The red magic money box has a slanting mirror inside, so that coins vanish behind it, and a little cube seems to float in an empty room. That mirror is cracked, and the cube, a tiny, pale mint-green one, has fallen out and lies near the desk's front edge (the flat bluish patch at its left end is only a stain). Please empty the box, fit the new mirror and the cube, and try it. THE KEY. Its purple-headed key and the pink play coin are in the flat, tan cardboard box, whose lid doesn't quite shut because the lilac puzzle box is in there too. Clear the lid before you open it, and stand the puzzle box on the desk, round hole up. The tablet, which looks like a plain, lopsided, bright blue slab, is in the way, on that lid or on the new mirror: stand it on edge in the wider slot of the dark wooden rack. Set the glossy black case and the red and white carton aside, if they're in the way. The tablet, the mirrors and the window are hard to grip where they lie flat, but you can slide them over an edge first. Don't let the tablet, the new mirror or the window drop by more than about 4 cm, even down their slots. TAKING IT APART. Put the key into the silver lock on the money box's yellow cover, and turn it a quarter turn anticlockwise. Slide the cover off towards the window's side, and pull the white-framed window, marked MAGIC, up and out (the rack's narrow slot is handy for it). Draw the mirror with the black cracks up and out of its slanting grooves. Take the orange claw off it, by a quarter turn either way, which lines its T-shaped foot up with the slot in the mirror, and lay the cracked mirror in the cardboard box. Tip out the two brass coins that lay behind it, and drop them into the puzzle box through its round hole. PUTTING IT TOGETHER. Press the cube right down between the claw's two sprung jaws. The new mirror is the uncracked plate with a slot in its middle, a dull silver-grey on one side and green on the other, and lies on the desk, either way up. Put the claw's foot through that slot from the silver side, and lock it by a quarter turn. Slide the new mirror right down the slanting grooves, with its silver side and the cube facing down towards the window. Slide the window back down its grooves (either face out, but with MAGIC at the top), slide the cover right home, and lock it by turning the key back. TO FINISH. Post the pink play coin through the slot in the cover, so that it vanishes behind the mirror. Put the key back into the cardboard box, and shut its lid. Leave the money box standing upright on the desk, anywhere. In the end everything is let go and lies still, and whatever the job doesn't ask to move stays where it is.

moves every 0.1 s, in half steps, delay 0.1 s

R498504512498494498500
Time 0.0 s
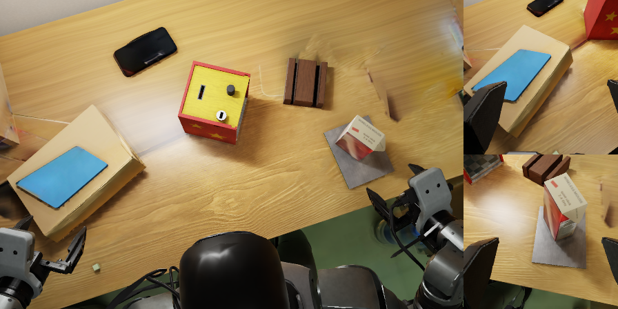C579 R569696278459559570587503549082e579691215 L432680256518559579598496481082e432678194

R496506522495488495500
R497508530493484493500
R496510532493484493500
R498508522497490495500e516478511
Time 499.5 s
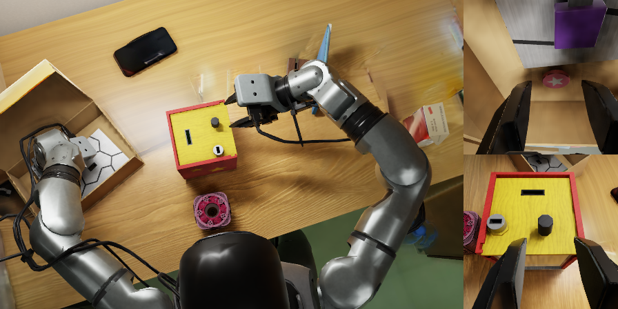C579 R497695304420558483479501598036e561660275 L406735277467591476562502422039e437668253

L494510499
L494510499
L494510499
L500500500500500500500
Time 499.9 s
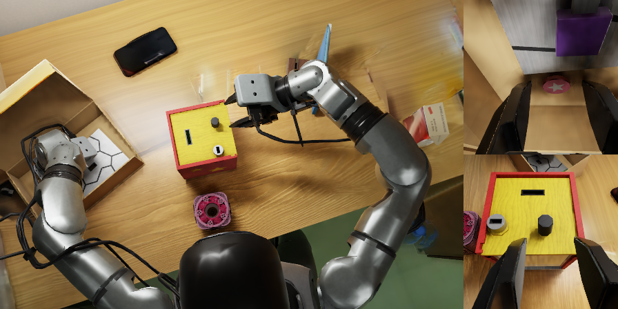C579 R497695304420558483479501598036e561660275 L406736277467591475563502423039e437669254

hold
hold
L500498500
L500496500
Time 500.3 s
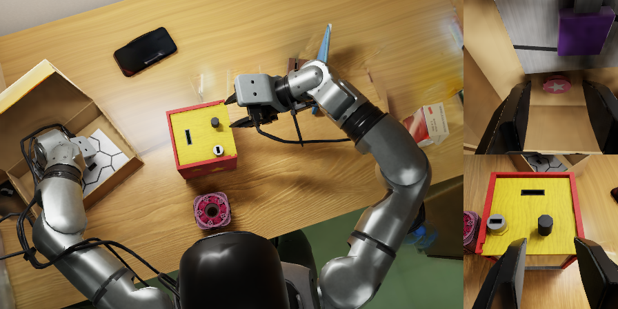C579 R497695304420558483479501598036e561660275 L406736277467591476564502423040e437669254

L498494498
L496494497
L494494497
L492494497
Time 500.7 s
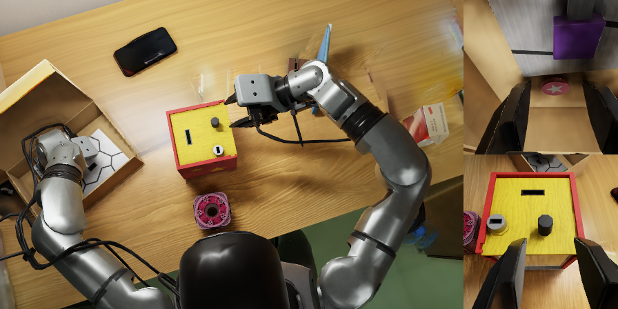C579 R497695304420558483479501598036e561660275 L407736277468592476563501422040e437668254

L492496497
L492496497
L492496499
L489496494
L485494491
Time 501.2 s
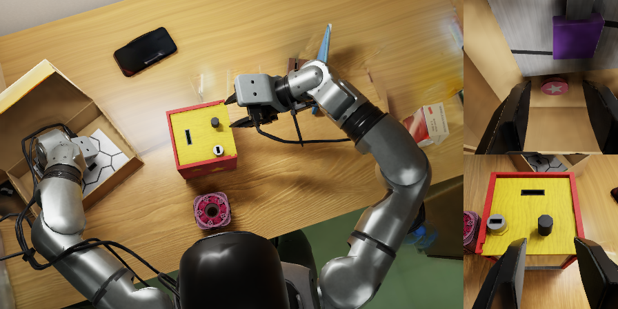C579 R497695304420558483479501598036e561660275 L407736277469592476563501422040e437668254

L489496492
L491496494
L492496499499500504460
L492496499499500504460
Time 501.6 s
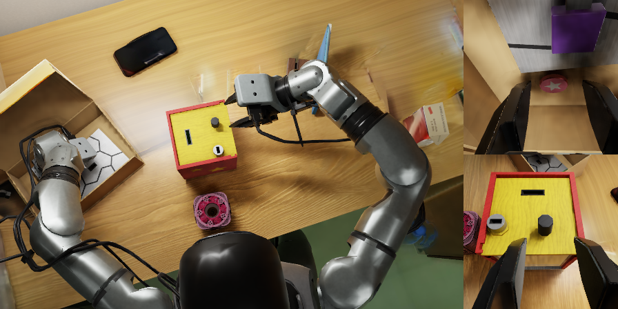C579 R497695304420558483479501598036e561660275 L407736276469592476563501422025e436668253

L492496499499500504475
L492496499499500504477
L492496499499500504478
L494496499500500502478
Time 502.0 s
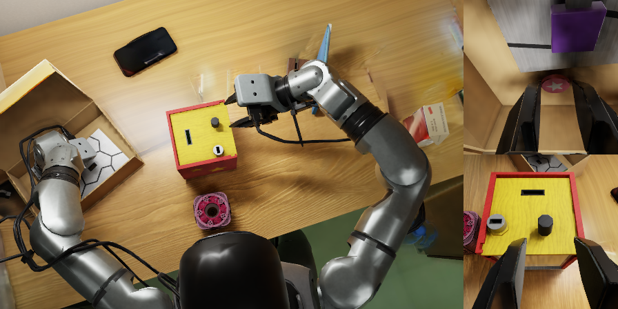C579 R497695304420558483479501598036e561660275 L407736276469592476563501422023e436668253

L494496501
L496498501
L496498499
hold
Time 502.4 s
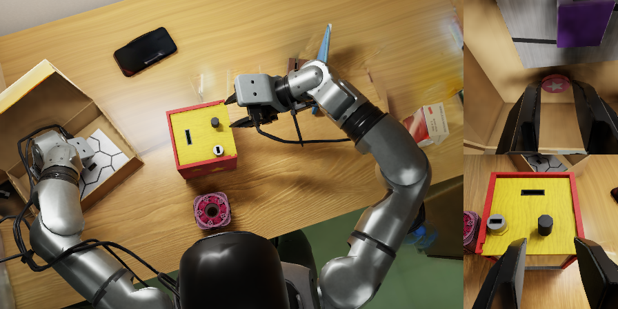C579 R497695304420558483479501598036e561660275 L406735276468592476563502423023e436667253

hold
L500472498
L500444498
L501454496
L501484492
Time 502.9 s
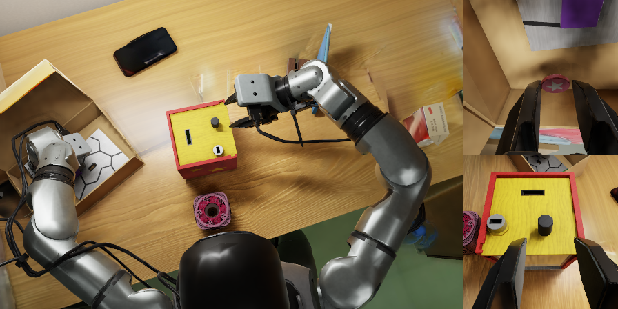C579 R497695304420558483479501598036e561660275 L406729277468592478563503422023e436664252

L501502494
hold
hold
L498490498
L498480498
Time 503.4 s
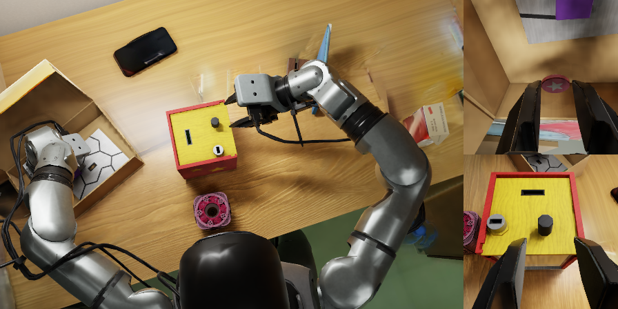C579 R497695304420558483479501598036e561660275 L406728277468592476563502422023e435662251

L525460508506502489490
L553444520511506473490
L573448525515510464490
L580460529513512460490
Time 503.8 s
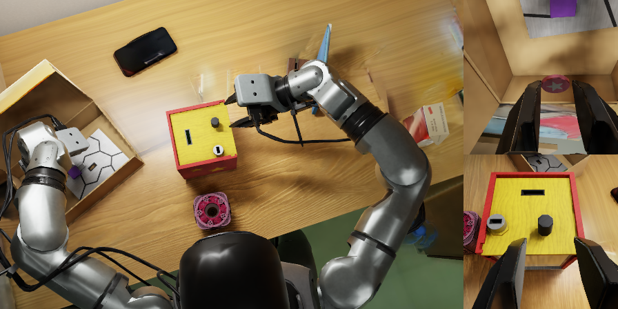C579 R497695304420558483479501598036e561660275 L410720279475595481562501422023e434658249

L559480521509510471490
L559480523511510472490
L567474524516510466490
L580468529520512459490
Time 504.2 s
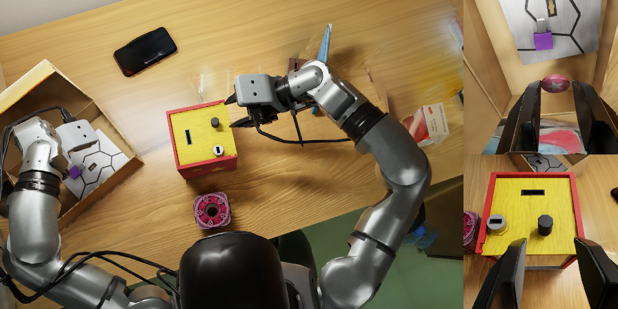C579 R497695304420558483479501598036e561660275 L421714282494599490558495418023e433654246

L584466529520514457490
L584466529520514457490
L584466529520514457490
L585466527522514457490
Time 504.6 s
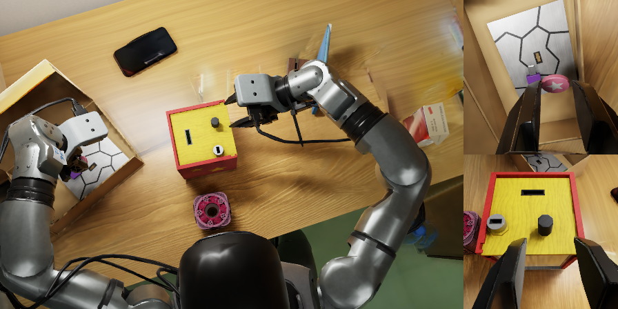C579 R497695304420558483479501598036e561660275 L431710286514599498552491415023e432653243

L583464525522514457490
L583464523522514457490
L583464523522514457490
L582464521522514457490
